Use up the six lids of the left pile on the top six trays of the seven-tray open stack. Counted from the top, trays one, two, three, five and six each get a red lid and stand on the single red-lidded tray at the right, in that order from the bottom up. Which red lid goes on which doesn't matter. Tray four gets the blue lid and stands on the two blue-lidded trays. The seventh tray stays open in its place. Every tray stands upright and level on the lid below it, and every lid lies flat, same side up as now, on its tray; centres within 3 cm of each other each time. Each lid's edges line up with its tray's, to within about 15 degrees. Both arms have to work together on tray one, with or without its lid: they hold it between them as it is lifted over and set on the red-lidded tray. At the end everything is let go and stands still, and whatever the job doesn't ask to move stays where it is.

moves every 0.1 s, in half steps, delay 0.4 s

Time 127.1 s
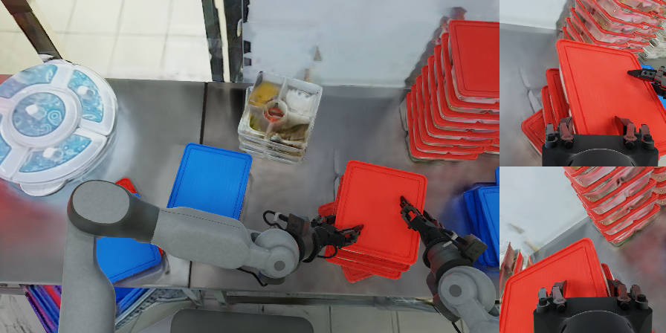C565 R599757341498560580584545468061e626683197 L563760330569558544572453449065e427688312

R464506501501488508517 L492498477498506496512
R478500504500490506512 L486496481498504496509
R506498500500496502512 L480496496500500498511
R524494498500500500510 L474496504500500500510
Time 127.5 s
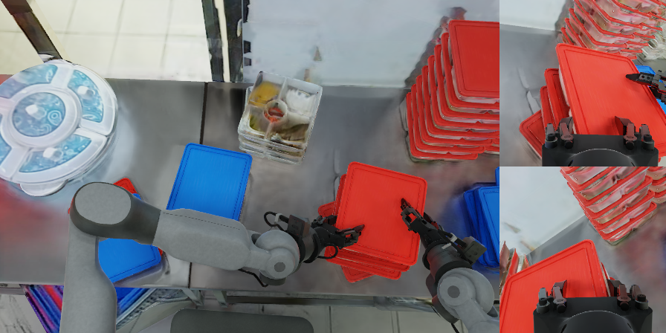C565 R599760341498561579583545468063e626682198 L564761329569557544571453448066e427691312

R522494496500500500508 L480500506500500500507e476514496
R514474499 L486482505e480508496
R510456499 L490464501
R508418503 L494424504
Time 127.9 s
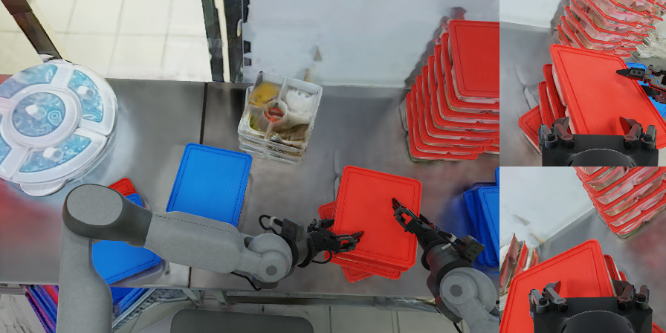C565 R596761341491561579584548473082e626682198 L561760326572556542569451447081e423693311

R504394504 L496400504
R502420506 L500430504
R502464506 L498476504
R500496498 L494504502
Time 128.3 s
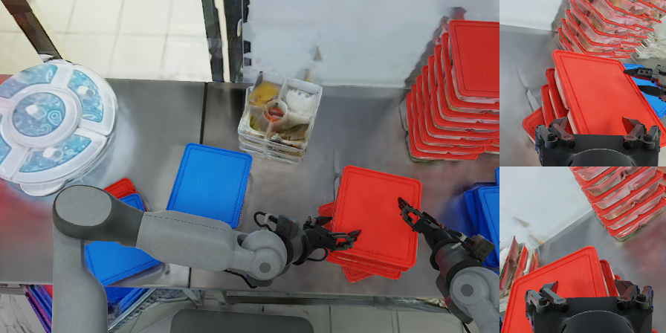C565 R599756340491562578583548472087e625682195 L559755327572556541569451447085e419692311

L494504502
L494504502
L496504502
L498504502
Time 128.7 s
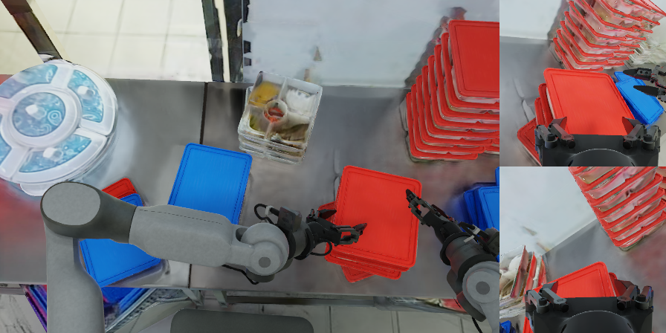C565 R600744340491561579584548473087e625682192 L559744327572555542569451446085e418686311

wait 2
L492502507500498502500e496500500
L476506524500494502500e482502495
L449512546502490500500e459506491
L421518566504484502500e436510483
L394528578504480504500e420512474
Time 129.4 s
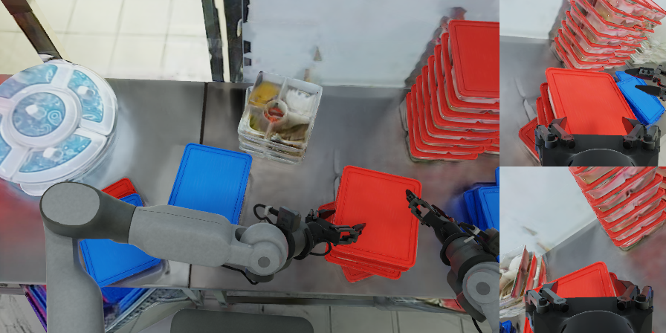C565 R599744340491561579584548473087e625682192 L559744327571556542569451447085e417686310

L370532586504476504500e407514465
L344540588504474504500e392516452
L324544584504472504500e385516439
L303548575504468506500e384514423
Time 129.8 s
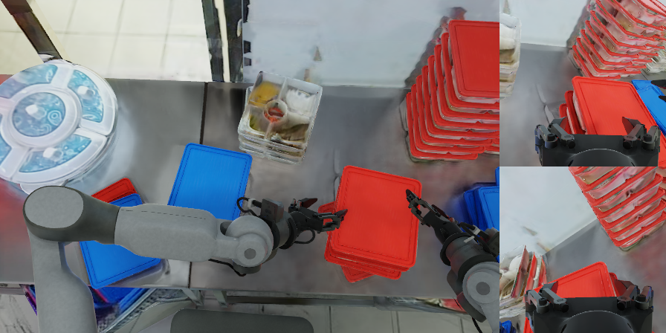C565 R599744340491561579584548473087e625682192 L546747338567556549574453452085e407688308

L288550559503466508500e385514409
L278552539503466510500e387512394
L271554520503466510500e395510382
L269554498501466510500e404506369
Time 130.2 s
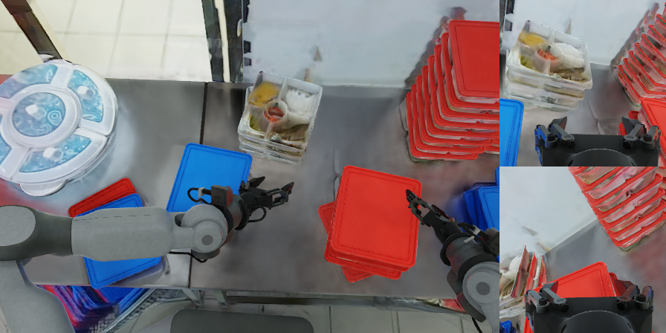C565 R599744340491561579584548473087e625682192 L512754357554555564584457467085e386690297

L270552478499466512500e417502360
L280546457499468512500e431498355
L291542440499468510500e446494352
L308538427499470510500e461490355
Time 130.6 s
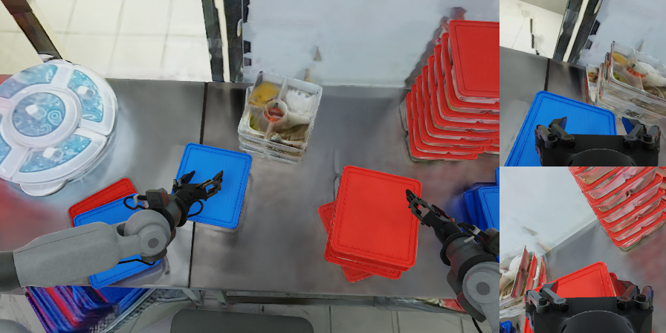C565 R599744340491561579584548473087e625682192 L465764365532556576593464488085e364692274

L325532417497472510500e475488360
L347524412497474510500e488484369
L367514414499476510500e499484380
L391514416498478506500e506486393
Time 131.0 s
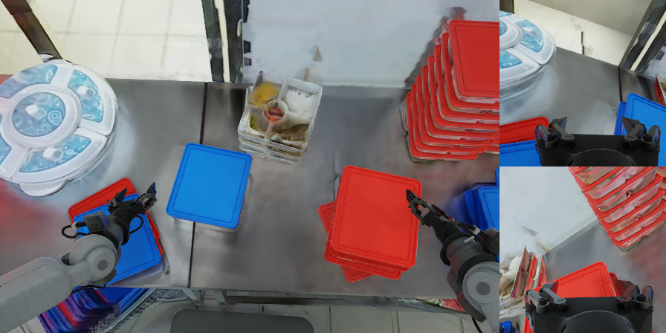C565 R599744340491561579584548473087e625682192 L420773356508558581595472511085e350692245

L414508426498482506500e509486411
L433504439498486506500e511488429
L452504454498490504500e510490447
L474502472e508494469
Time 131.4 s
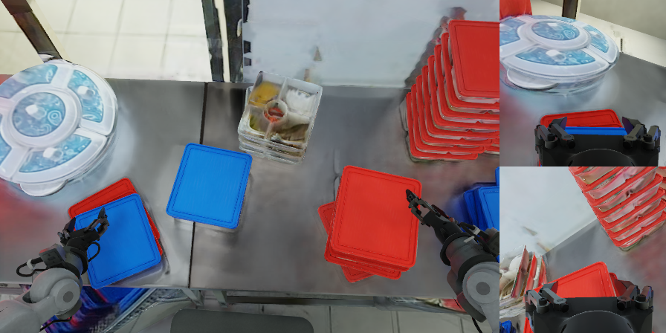C565 R599744340491561579584548473087e625682192 L388778339488559580593480529085e348689219

L493502489e503496488
L500500498
hold
hold
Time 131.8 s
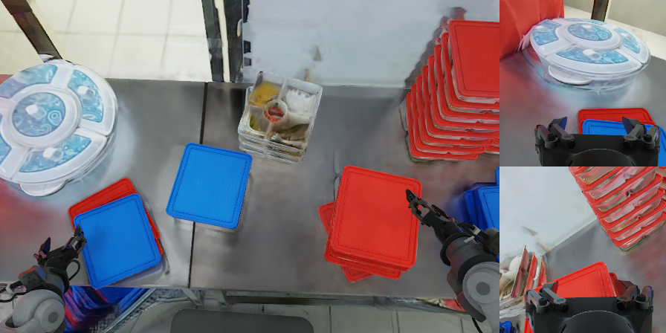C565 R599744340491561579584548473087e625682192 L375779328478559578591483538085e350687206

hold
R470502500502494498500
R440504499504490498500
R425506496502486498500
R423510494502486498500
R423508496504486498500
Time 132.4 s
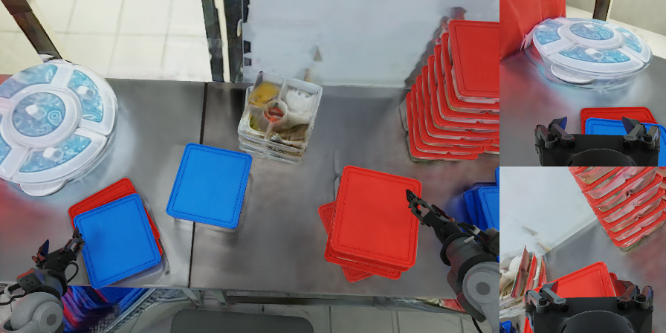C565 R599744340491560579584548473087e625682192 L375779327478559578591483538085e350686204

R425510494502486498500
R427510496502486498488
R423510496502486498488
R425510496502486498491
